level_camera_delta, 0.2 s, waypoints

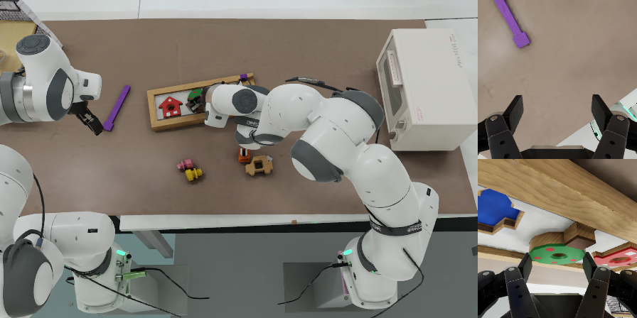R -148 1161 771, -46 71 52, -75 0 -66, 66. L -431 993 564, 0 100 1, 73 1 -68, 78. Camera 1200, 0 91 42, 100 0 0

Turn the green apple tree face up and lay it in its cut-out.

R497505502501500500460 L500500500500500500499
